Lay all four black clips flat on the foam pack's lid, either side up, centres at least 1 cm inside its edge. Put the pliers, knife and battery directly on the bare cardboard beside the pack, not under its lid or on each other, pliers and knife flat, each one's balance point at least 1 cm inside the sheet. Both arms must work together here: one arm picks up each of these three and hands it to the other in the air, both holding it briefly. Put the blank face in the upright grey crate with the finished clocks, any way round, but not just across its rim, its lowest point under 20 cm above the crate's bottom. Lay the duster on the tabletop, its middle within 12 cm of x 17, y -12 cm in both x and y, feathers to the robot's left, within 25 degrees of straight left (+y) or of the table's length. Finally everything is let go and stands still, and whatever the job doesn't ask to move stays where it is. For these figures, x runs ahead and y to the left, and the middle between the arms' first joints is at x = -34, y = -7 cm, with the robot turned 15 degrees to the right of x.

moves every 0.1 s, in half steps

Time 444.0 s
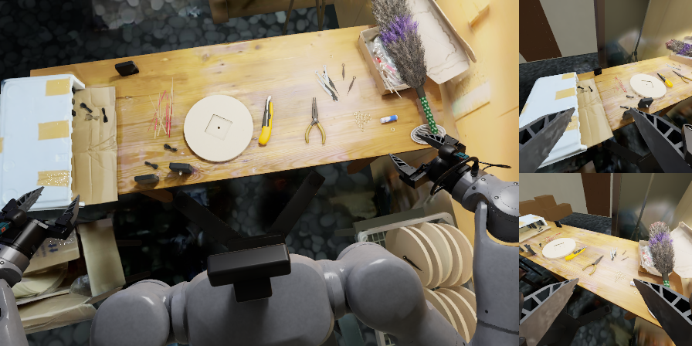C578 R582690307454558567583501556082e599661188 L388688277517556581598501479083e414649157

L504478503496500501500
L507458505489502502500
L537482532466510509485
L561518553444514515485
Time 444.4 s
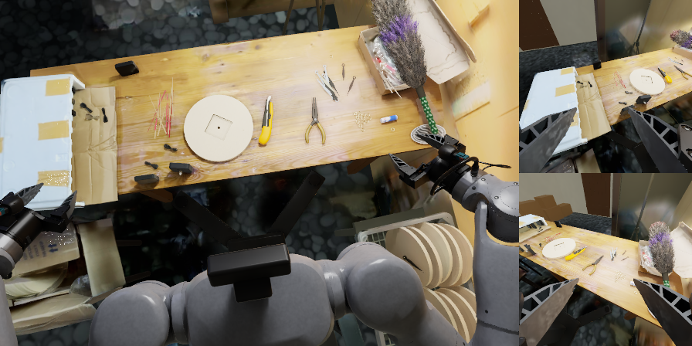C578 R582690307454558567583501556082e599661188 L391686280515570570598500478073e407645163

L588552570437520518491
L591572575439520519500e375414679
L574560558457518512500e425390652
L550558536464512509500e458396630
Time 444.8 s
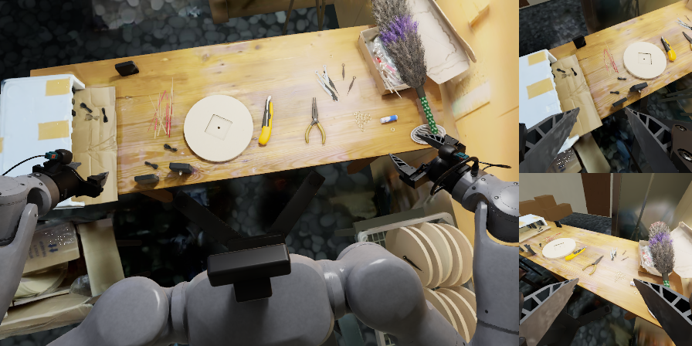C578 R582690307454558567583501556082e599661188 L403694291512589543595502469068e389632187

L543558529466510509500e471414627
L544558527468508508500e481426629
L542558527468508508500e488436630
L542556527468508508500e496444634
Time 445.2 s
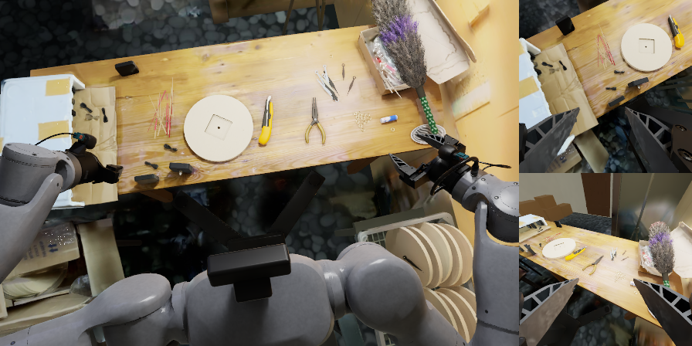C578 R582690307454558567583501556082e599661188 L409701296509596528594501466068e386620206

L548592534474508507500e503460651
L557626544478506506500e516464675
L551648532483504503500e522480665
L539652520489504502500e524504647
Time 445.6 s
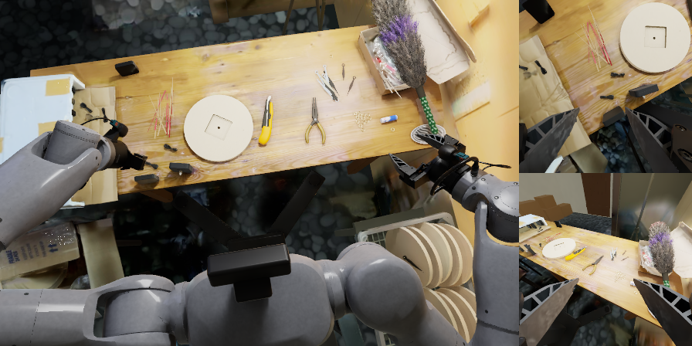C578 R582690307454558567583501556082e599661188 L417720304507598520593501463068e388614230

L521618498492504500500
L505574493494502501500
L500532500
L498510498
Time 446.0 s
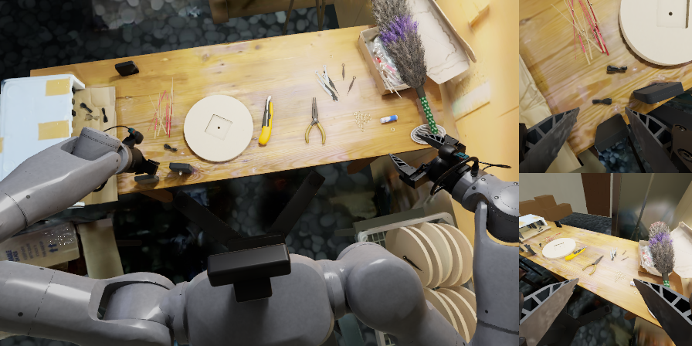C578 R582690307454558567583501556082e599661188 L418734304507598516593500462068e390617242

hold
hold
L499520504
L500540508500498500500
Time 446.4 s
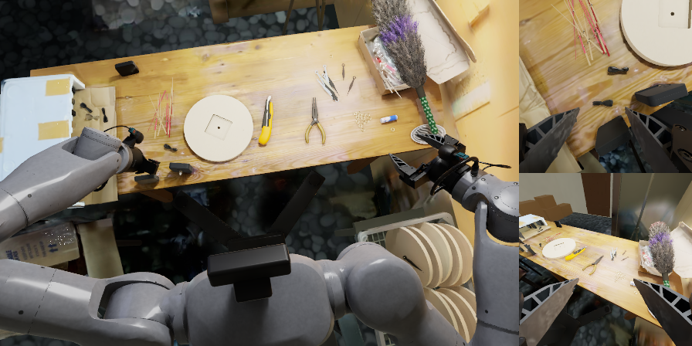C578 R582690307454558567583501556082e599661188 L418736305507598517593500463068e390618243

L501550506
L503550505
L502534502
L500520500
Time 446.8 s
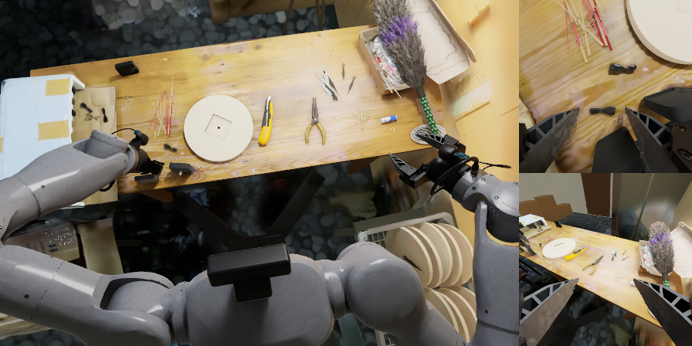C578 R582690307454558567583501556082e599661188 L419743306507598516593500463068e391622249

L500508502500500500460
L500504500500500500460
L500502500500500500460
L500502500500500500461
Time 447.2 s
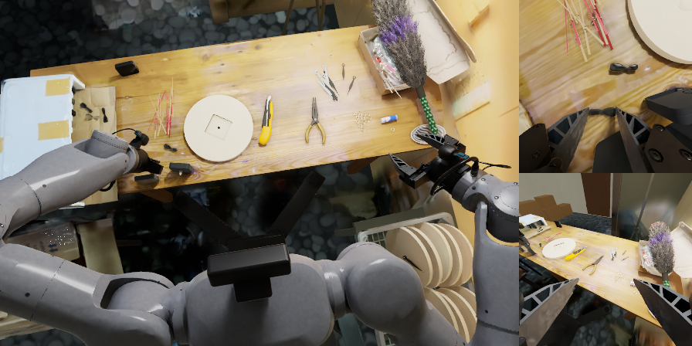C578 R582690307454558567583501556082e599661188 L419744306507599516593500463040e391622249

L500502500500500500461
L500500500500500500461
L500478500
L500456500
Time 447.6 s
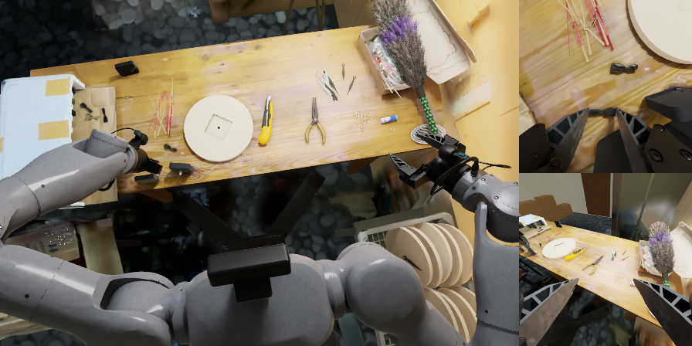C578 R582690307454558567583501556082e599661188 L418742306506599516593500463040e390621247

L481422502
L461402500
L417414506
L387438504e502466447
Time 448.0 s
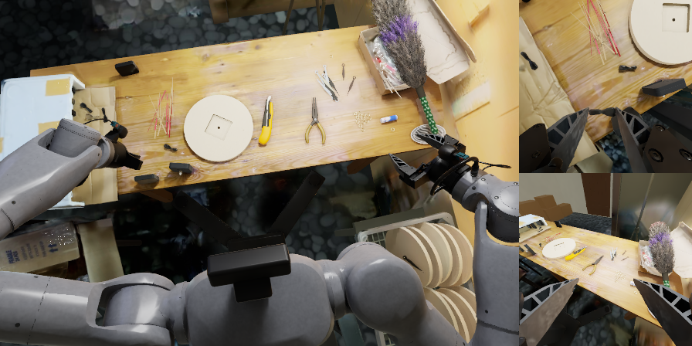C578 R582690307454558567583501556082e599661188 L408726305508599515592499462040e389615237

L363460501e508472469
L357466502
L357474500
L360476499
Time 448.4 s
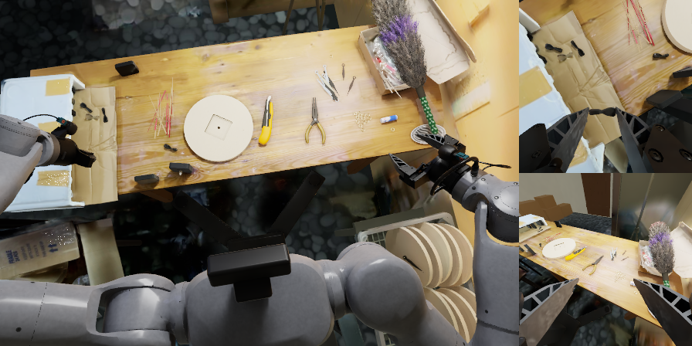C578 R582690307454558567583501556082e599661188 L380720305507598516592499462040e389612234

L366486498
L373496495
L411516495
L446532495
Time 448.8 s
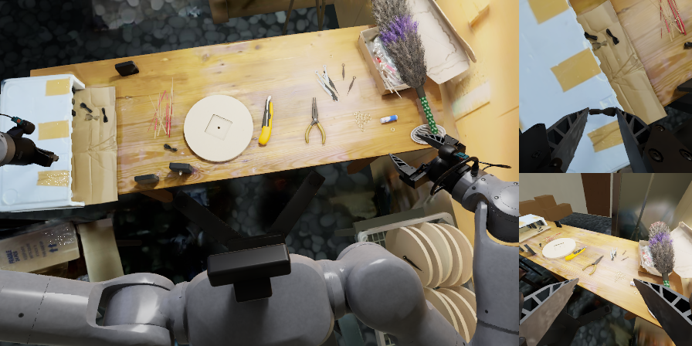C578 R582690307454558567583501556082e599661188 L359720305506598516593500463040e388616237

L482528497
L495518497
L502508500500500500518
L500504500500500500518
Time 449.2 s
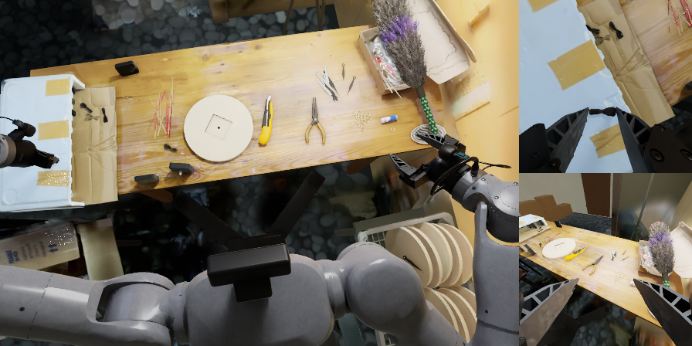C578 R582690307454558567583501556082e599661188 L357723305506599516593500463047e388619239

L500502500500498500516
hold
hold
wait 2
L514482501
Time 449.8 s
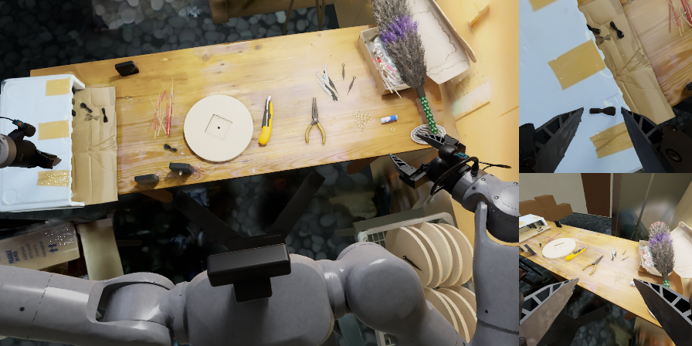C578 R582690307454558567583501556082e599661188 L358723305506599516593500464056e388618238

L528464503
L573470514502502500511
L610486520502502500511
L641504520500504498506
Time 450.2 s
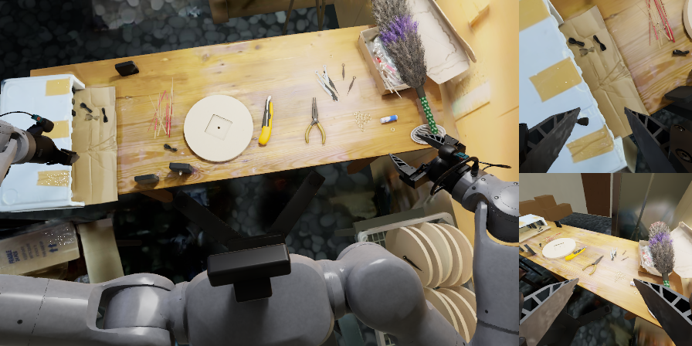C578 R582690307454558567583501556082e599661188 L374720307505599516594501465066e389614236

L644510522
L649514521
L647516521
L645520519e531482557
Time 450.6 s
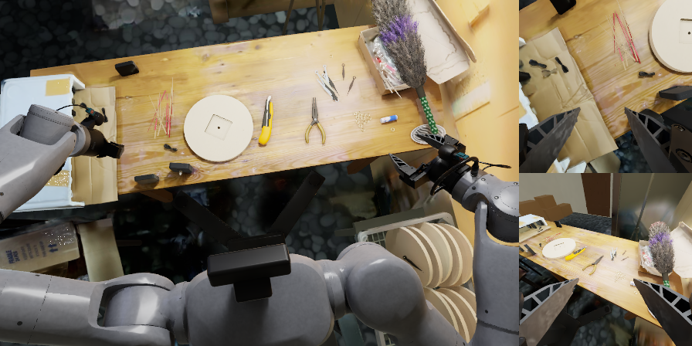C578 R582690307454558567583501556082e599661188 L402722312506598517594500465066e392612240

L646520517e545476572
L633530516
L625540517
L584548510
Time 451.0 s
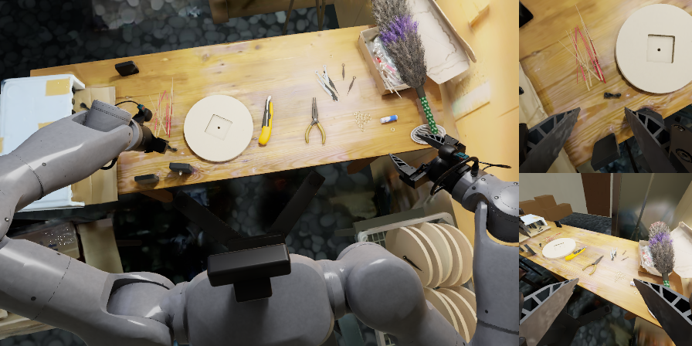C578 R582690307454558567583501556082e599661188 L428728316506598517593500464066e400610254

L547550507
L516532503
L506512501
hold
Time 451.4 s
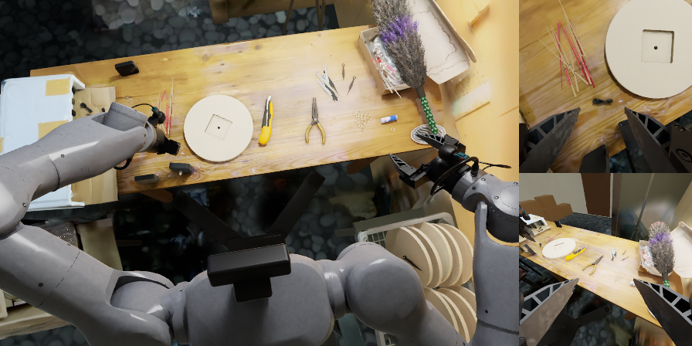C578 R582690307454558567583501556082e599661188 L432733317506599516593500463066e402613260

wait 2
L499522504
L501542506
L501552504
L501550504
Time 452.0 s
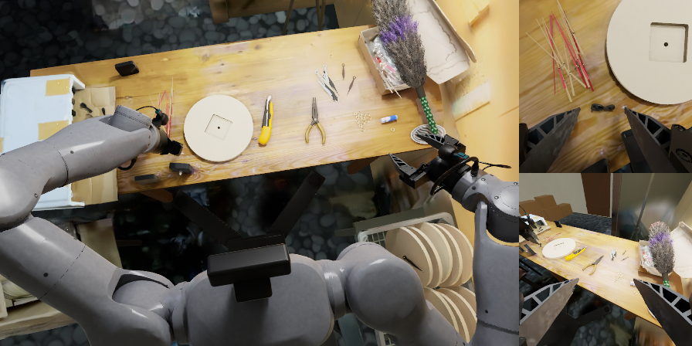C578 R582690307454558567583501556082e599661188 L432741318506598516593500463066e403617263

L500534502
L500520500
L502508502500500500460
L500504502500500500460
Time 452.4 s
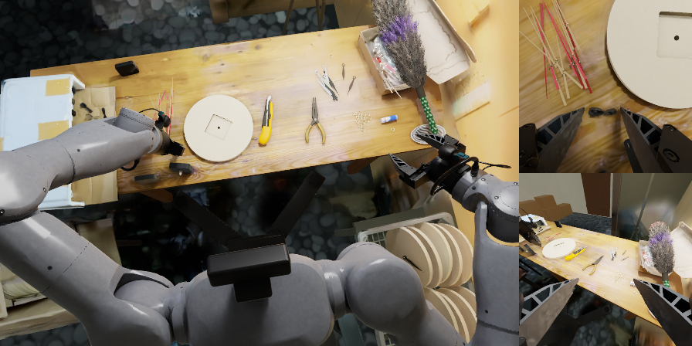C578 R582690307454558567583501556082e599661188 L432744318506599516593500463047e403620266

L500502502500500500460
L500500500500500500460
L500500500500500500460
L500500500500500500460
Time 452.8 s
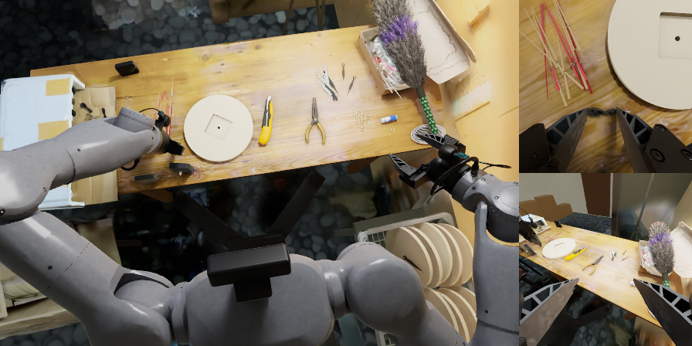C578 R582690307454558567583501556082e599661188 L432744319506599516593500463041e403619265

L496478497
L495456493
L461432500502496500490
L431422507500492500490
